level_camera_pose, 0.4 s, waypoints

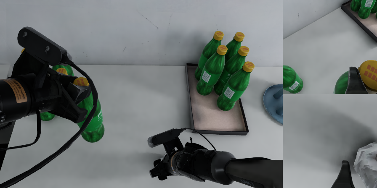R 114 703 224, -9 96 27, 93 -2 38, 53. L -98 364 258, 46 64 61, 80 1 -60, 28. Camera 721, 4 83 56, 100 -5 0
R529676306491596527593498538053 L476591314546564561580501440028

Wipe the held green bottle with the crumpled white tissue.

R528675306490596527592499538035 L476591314546564561580501440000
